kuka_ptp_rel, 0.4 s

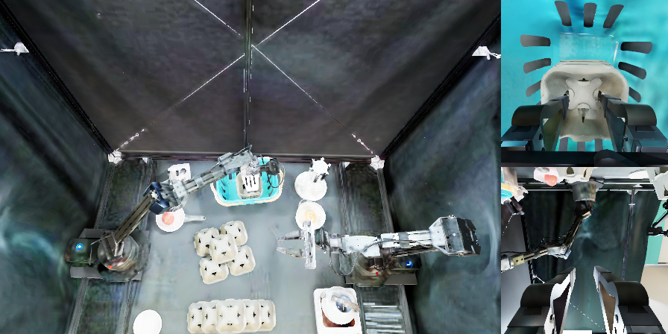R joints -2 -32 67 -3 -35 2, 0 -117 249, 0 100 -2, -100 0 0, 23. L joints 31 46 -45 -1 89 20, 278 -8 91, 0 -1 -100, 99 17 0, 37. Camera -223 -3 1254, 44 -1 -90, 2 -100 2

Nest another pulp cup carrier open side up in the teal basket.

R: GRIP(22.2)
L: PTP_REL {A1 0.24, A2 -0.41, A3 -1.16, A4 -0.06, A5 1.44, A6 0.26}
L: GRIP(21.6)
